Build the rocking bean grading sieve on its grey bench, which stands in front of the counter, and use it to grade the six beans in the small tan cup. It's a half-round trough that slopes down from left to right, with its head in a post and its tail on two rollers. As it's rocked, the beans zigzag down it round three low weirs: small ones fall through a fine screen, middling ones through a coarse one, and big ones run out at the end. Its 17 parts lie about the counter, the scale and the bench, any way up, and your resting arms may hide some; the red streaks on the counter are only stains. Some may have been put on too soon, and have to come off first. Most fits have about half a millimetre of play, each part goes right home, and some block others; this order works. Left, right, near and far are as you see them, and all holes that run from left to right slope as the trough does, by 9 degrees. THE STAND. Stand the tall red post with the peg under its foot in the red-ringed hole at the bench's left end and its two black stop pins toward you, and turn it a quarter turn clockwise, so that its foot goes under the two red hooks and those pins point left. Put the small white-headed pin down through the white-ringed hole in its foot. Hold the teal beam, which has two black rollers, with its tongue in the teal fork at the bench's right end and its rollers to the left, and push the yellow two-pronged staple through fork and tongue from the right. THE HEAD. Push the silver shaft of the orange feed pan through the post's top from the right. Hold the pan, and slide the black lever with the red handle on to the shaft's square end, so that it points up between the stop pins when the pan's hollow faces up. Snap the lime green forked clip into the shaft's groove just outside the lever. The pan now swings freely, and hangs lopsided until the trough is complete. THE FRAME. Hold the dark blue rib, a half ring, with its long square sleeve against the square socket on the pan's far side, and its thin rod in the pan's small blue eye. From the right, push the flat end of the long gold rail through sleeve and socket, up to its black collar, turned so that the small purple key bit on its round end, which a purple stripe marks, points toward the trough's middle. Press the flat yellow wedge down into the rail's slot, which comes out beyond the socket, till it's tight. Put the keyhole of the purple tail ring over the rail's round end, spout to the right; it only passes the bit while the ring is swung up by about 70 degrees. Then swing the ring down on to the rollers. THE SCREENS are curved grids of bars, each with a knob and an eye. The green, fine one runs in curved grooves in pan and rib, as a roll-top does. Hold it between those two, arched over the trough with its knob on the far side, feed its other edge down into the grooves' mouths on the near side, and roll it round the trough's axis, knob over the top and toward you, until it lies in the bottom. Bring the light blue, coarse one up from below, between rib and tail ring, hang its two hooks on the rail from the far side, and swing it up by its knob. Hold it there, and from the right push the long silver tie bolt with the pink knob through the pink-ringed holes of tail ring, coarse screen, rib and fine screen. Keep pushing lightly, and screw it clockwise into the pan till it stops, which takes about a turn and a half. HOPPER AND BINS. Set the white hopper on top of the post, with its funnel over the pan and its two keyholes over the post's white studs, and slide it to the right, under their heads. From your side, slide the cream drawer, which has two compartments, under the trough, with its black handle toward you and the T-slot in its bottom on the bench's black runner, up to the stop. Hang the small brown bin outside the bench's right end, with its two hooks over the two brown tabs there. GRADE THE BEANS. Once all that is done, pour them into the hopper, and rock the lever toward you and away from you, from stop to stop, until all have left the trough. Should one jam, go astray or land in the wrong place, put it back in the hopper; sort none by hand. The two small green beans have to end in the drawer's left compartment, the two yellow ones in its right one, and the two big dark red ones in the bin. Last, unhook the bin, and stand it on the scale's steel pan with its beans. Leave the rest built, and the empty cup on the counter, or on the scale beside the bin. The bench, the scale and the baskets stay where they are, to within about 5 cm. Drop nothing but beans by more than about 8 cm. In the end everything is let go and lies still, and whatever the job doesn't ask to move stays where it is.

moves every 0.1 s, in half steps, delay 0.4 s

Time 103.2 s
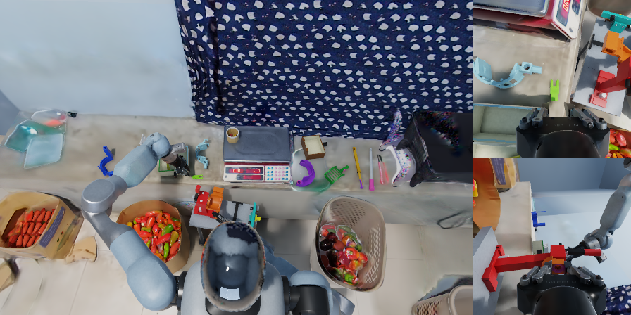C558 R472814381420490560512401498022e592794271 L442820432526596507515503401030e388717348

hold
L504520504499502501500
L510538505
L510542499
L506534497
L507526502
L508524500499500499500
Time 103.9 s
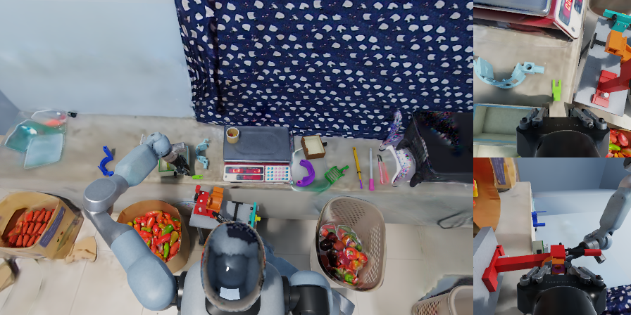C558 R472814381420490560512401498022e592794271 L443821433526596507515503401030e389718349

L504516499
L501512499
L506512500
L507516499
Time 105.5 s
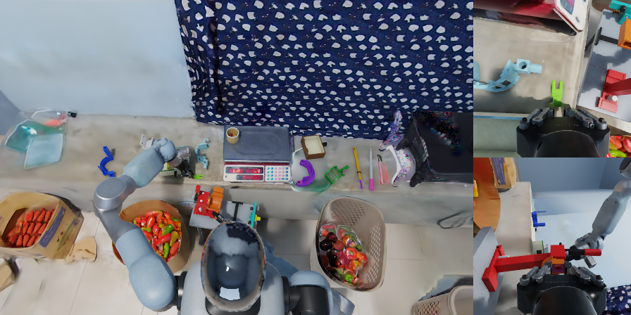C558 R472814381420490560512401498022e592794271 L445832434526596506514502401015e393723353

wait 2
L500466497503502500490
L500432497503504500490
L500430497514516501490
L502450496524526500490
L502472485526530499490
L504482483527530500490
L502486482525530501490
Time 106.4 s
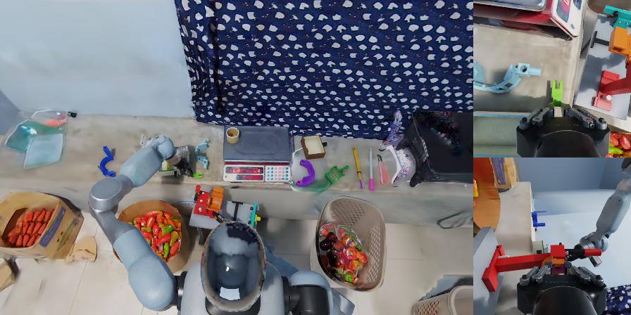C558 R472814381420490560512401498022e592794271 L445825433526596507511504401015e391720350

L504488480524530500490
L505486485524530500490e465508458
L502488485524528500490e468512459
L506488486526528499490
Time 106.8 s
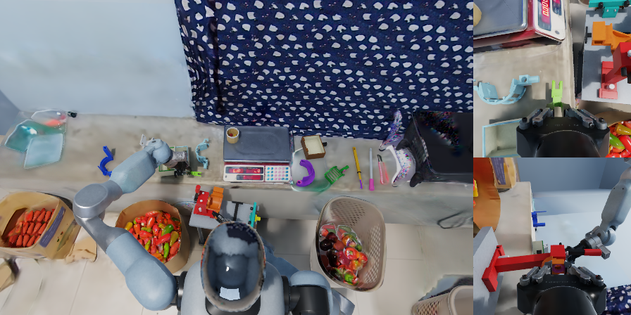C558 R472814381420490560512401498022e592794271 L445819433528594520491524403015e383716343

L504490483526530499490
L504490480524530500490
L500492482524528500490
L504490483524528500490
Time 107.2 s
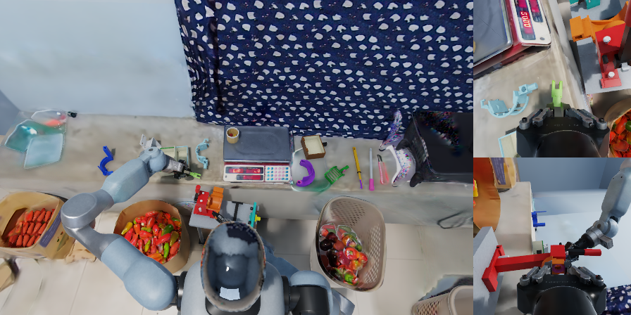C558 R472814381420490560512401498022e592794271 L445815431533589531470541414015e376717335

L501490483524528500490
L502490482524528500490
L500492482523528498490
L501492483523528498490
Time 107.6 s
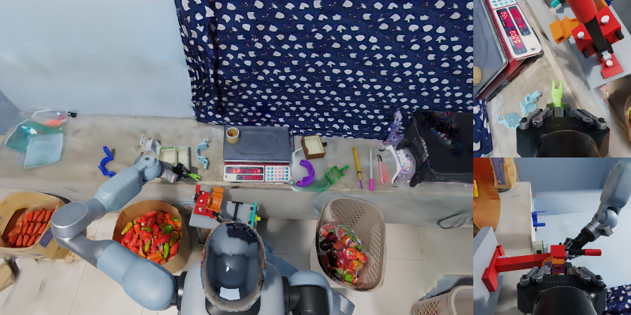C558 R472814381420490560512401498022e592794271 L446812429541582540453556432015e371717327

L498492486524528500490
L501492483524528500490
L499492484524528500490
L499492484524528500490
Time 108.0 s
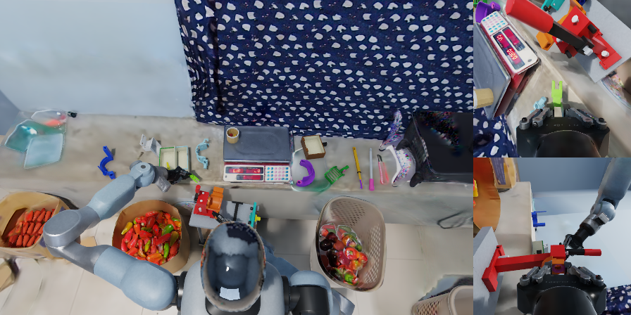C558 R472814381420490560512401498022e592794271 L447809426550574544441567455015e368718321

L498492486524528500490e493512480
L496492487524528500490
L496490490524526497490
L495496494514514498490
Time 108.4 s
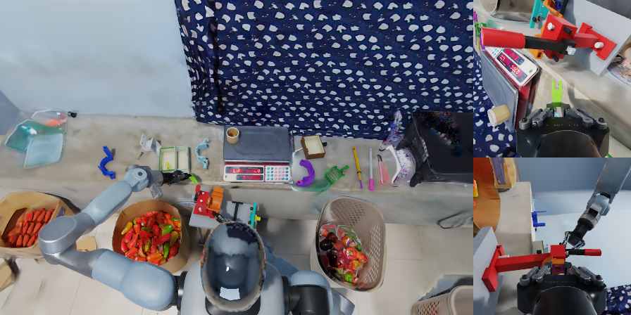C558 R472814381420490560512401498022e592794271 L448806424560566546434573482015e366719316

L493502498
hold
hold
L500494494511512501490
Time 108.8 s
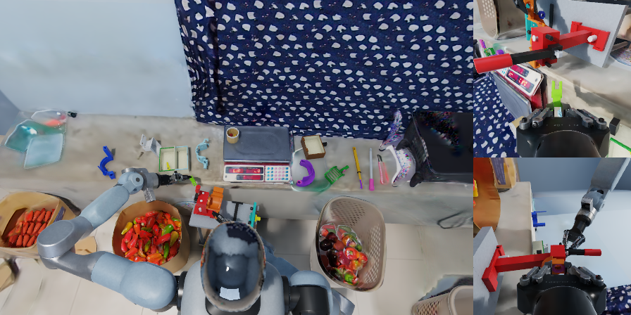C558 R472814381420490560512401498022e592794271 L448804421569557544433574508015e365720313

L501490489521524500490
L495492488524526500490
L495494488524528500490
L496492487524528500490
L498492489524528500490
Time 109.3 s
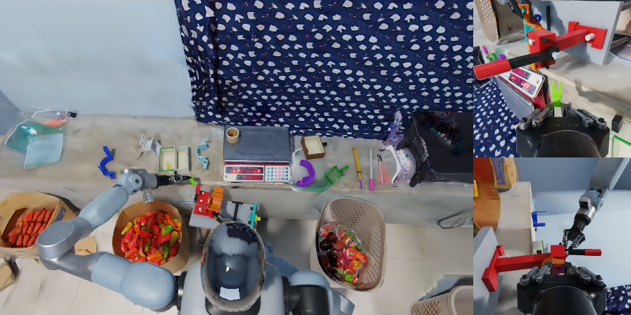C558 R472814381420490560512401498022e592794271 L449802419574553541435573522015e365720313

L498492489523528501490
L498494489523528501490
L499492487524528500490
L499492487524528500490
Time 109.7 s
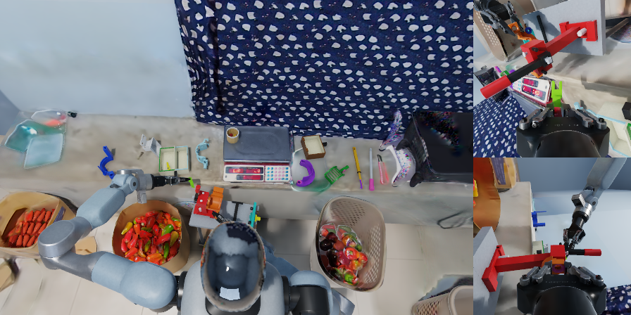C558 R472814381420490560512401498022e592794271 L449800416581547535442567545015e365721314

L499492487524528500490
L499492487524528500490
L499494484523528501490
L502494485523530501490
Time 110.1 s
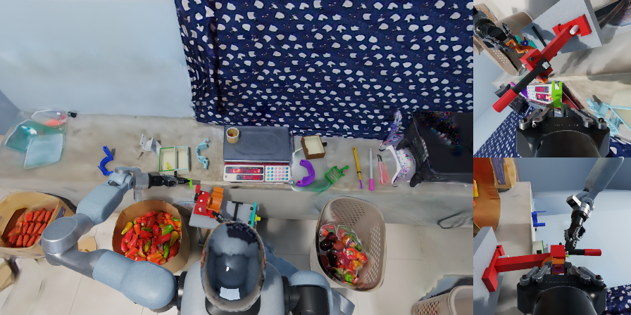C558 R472814381420490560512401498022e592794271 L449797412588541525454557568015e366721317

L504492483524530500490
L502490485524530500490
L502490485523530501490
L505490485523530501490
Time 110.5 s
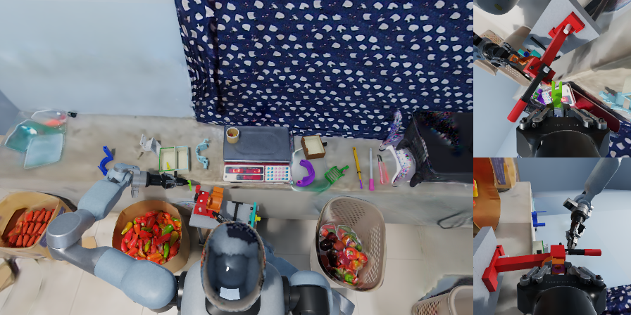C558 R472814381420490560512401498022e592794271 L450795407592538512471543585015e368722321

L507486483524530500490
L505486482523530501490
L510492481523530501490
L514496480521530500490
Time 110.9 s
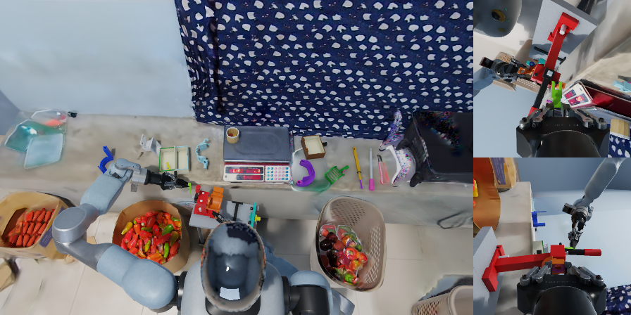C558 R472814381420490560512401498022e592794271 L450794402593537497492528596015e370723325

L511498488513518499490
L510504496506506500490
L509510495
L513510491
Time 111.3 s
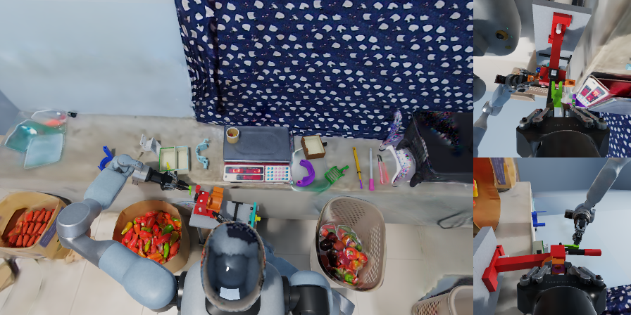C558 R472814381420490560512401498022e592794271 L452792397590539483514511598015e373723329

L512512489500502500490
L509512489
L509512492500502500490
L509510492
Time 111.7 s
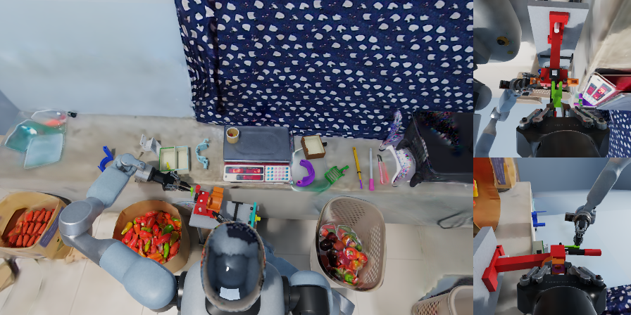C558 R472814381420490560512401498022e592794271 L454793395589540480519507598015e373723331

L506506495
L504502496
hold
hold
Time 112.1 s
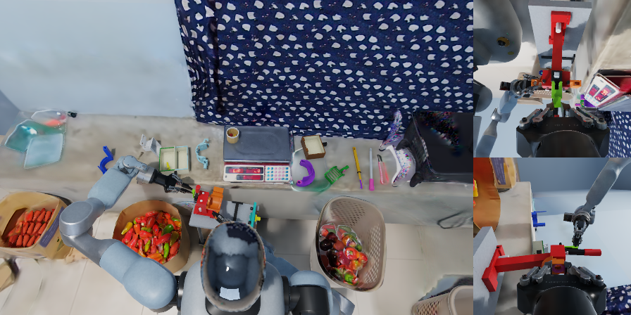C558 R472814381420490560512401498022e592794271 L455795394589540479520507598015e373723331

hold
hold
hold
hold
L499502499504500499490
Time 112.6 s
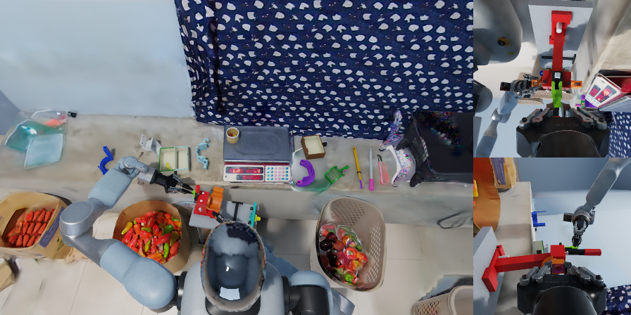C558 R472814381420490560512401498022e592794271 L456796393589540479520507598015e374723331

L496502498509498498490
L496504498507498499490
L496508498
L500506500
L500506500
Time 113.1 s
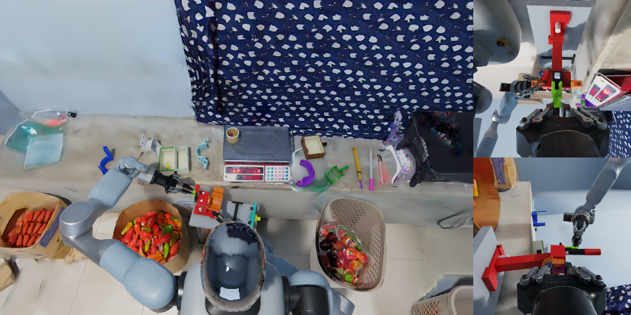C558 R472814381421490560512401498022e592794271 L456796393589540480520504598015e373723330

L500504500
L500504500
L499508501
L499514501
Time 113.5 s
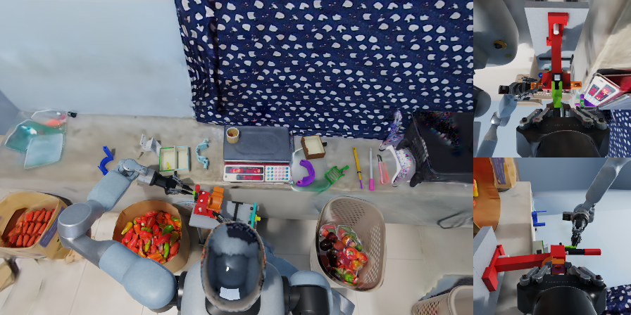C558 R472814381420490560512401498022e592794271 L455797393590540481520502598015e373724329

L497514500
L497514500
L499514501
L497516500
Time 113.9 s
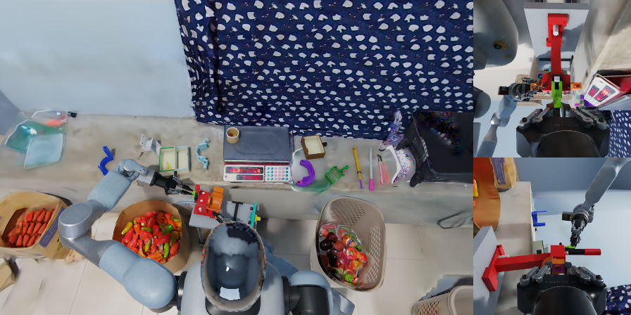C558 R472814381420490560512401498022e592794271 L455798393589541481520502598015e373724329

L497520500
L497518500
L497512500
L499506499
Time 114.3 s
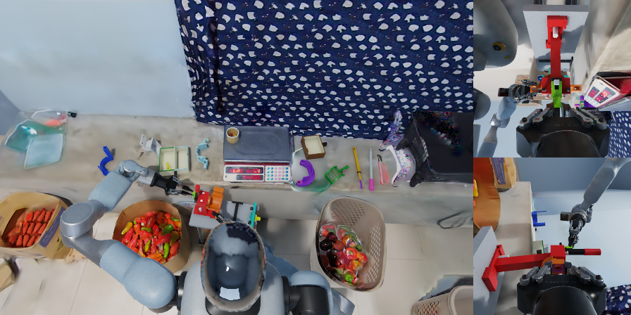C558 R472814381420490560512401498022e592794271 L455800393590540481520501598015e373725330

hold
hold
hold
hold
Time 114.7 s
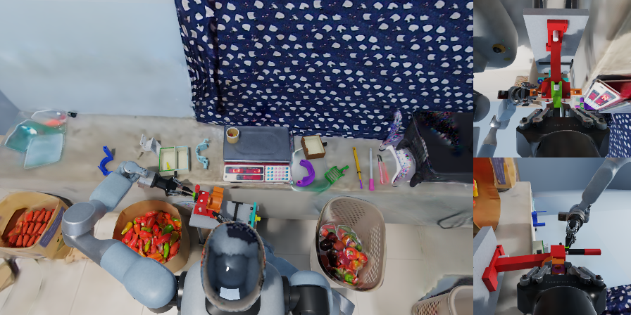C558 R472814381420490560512401498022e592794271 L455802393590540481520502598015e374726331

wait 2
L499504499497498500514
L499504499497498500508
L499502499500500500505
L498496504
L500496506
L501496504
hold
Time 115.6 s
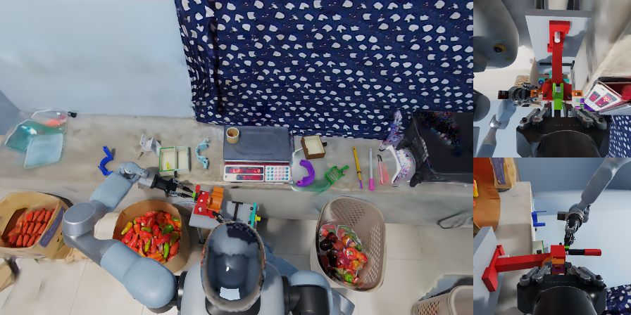C558 R472814381420490560512401498022e592794271 L454803393590540481519503598023e374726331

hold
hold
hold
L481482503
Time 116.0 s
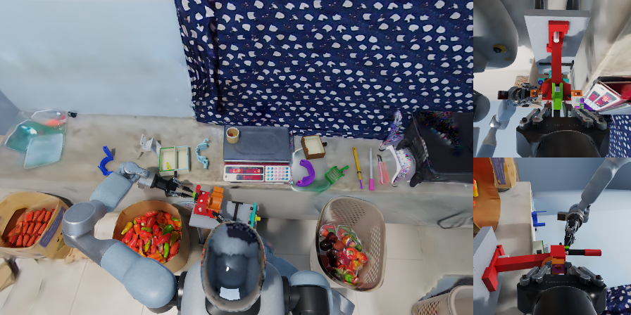C558 R472814381420490560512401498022e592794271 L454803393590540481519502598022e374726331

L464464505
L453456513
L455460513
L471474510
R500494500487498504490 L488492505
R503488500474496504490 L497500500
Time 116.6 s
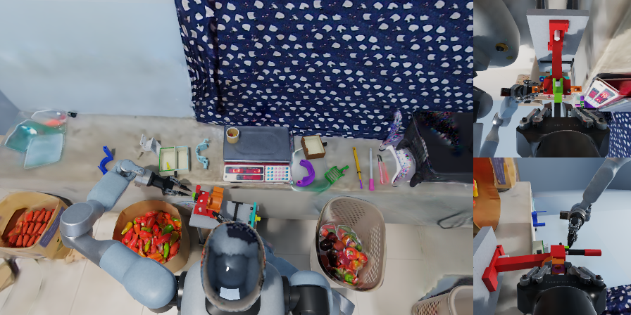C558 R472814381420490560512401498022e593794271 L450798393590540481520503598022e373724330

R504484499470494505490
R503484500470494505490
R503484500471494504490
R504484502470494505490
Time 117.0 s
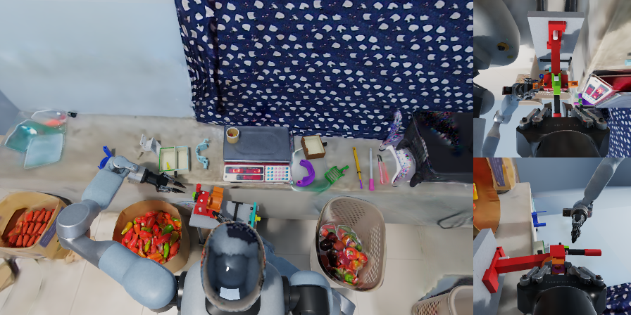C558 R472814382420492560513401505022e593794271 L446794395590540481519502598022e372723328

R505486503470496505490
R504486504471496504490
R503490503484498503490
R504492504486496502490
